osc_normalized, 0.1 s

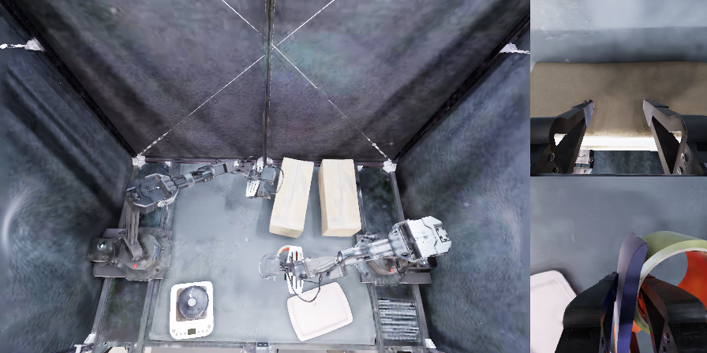R -61 -88 86, 5 24 -97, 100 -4 5, 15. L 256 -20 101, -15 -65 -75, 98 -21 -1, 58. Camera -176 11 1143, 43 -1 -90, 2 -100 2

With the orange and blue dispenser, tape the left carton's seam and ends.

[-0.009, 0.001, -0.038, -0.022, -0.001, 0.004, 1.00, 0.000, 0.000, 0.000, 0.000, 0.000, 0.000, -0.99]
